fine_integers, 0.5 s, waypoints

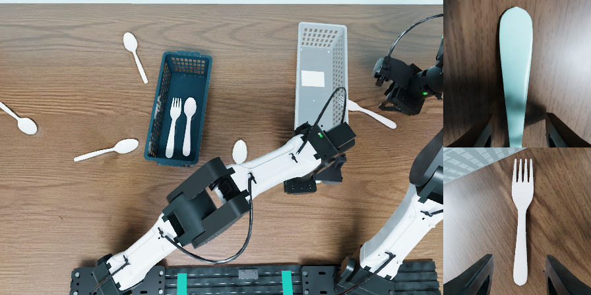R 415 -372 95, 15 30 -94, 88 -48 -1, 38. L 237 -148 18, -1 -2 -100, -100 -4 1, 39. Camera 14 26 909, 33 0 -95, 0 -100 0
41519,-37157,9486,-25189,-14895,-4230,3810,23703,-14845,1800,22580,-21600,66,3852

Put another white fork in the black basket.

41566,-37201,9538,-25189,-14864,-4100,3886,23704,-14245,800,22697,-21717,-200,336
